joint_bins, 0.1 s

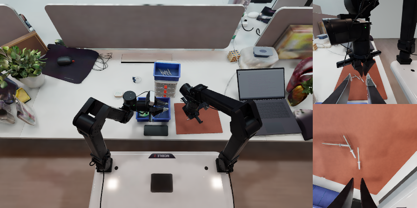R joints 33 100 68 -58 1 94, 260 -142 57, -2 0 -100, -88 -47 2, 13. L joints -29 99 34 64 62 3, 259 -5 173, -1 -100 0, -100 1 2, 22. Camera -155 44 937, 49 0 -87, 0 -100 0

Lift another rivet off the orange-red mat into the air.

128 130 126 131 129 126 41 128 128 128 128 128 128 64
